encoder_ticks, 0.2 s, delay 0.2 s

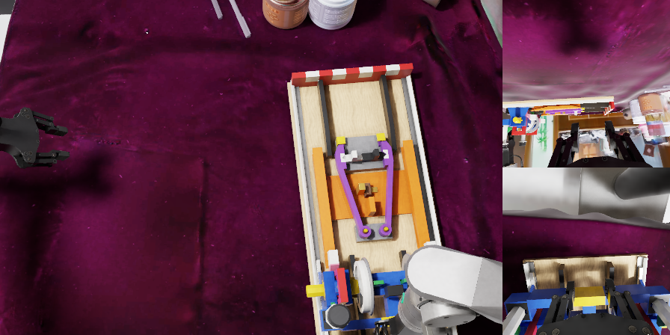R joints 104 58 -132 -129 -20 -27 61, 208 -203 105, -15 -2 -99, -15 99 1, 39. L joints -92 58 127 -57 114 17 66, 471 331 144, 15 -69 -70, 98 22 0, 33. Camera 126 13 1113, 32 2 -95, 6 -100 0
3227,2707,548,583,1821,1746,2738,39,1002,2709,3498,1405,3348,2242,2803,33

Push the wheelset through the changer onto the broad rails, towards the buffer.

3173,2709,570,595,1791,1752,2741,39,1002,2709,3498,1405,3348,2242,2803,34
